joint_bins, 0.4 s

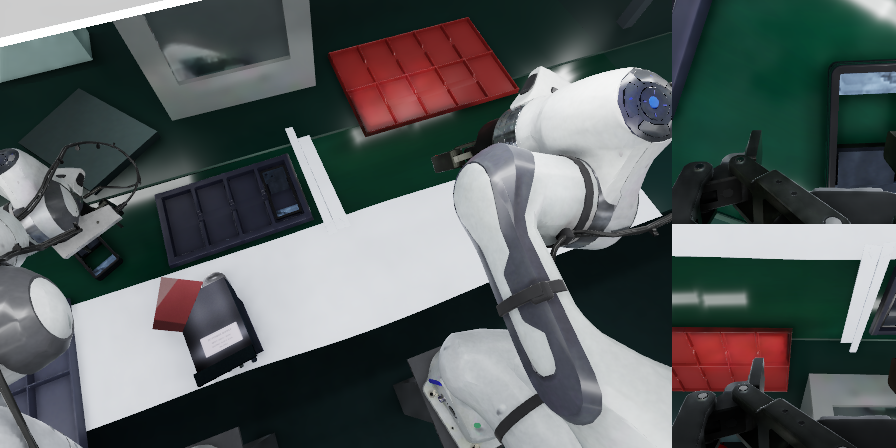R joints -22 -62 7 -159 18 124 -26, 350 -359 393, 47 0 -88, 0 100 0, 88. L joints 2 29 8 -113 -5 142 -14, 607 404 62, 0 0 -100, -43 90 0, 88. Camera 65 -22 957, 38 -14 -91, -34 -94 0

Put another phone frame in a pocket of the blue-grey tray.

128 128 128 128 128 128 128 255 136 134 128 132 126 130 134 255
